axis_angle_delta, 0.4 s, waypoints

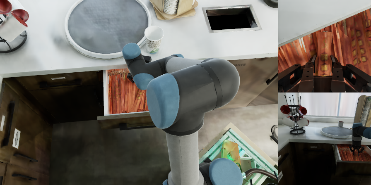R 536 -92 -108, -13 -12 -98, -84 -52 17, 29. Camera 124 278 918, 34 -29 -90, -65 -76 0

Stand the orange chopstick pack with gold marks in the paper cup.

position: 0.0 0.0 -0.1; rotation: 0.49 -0.38 0.78 0.1; gripper: 0.0
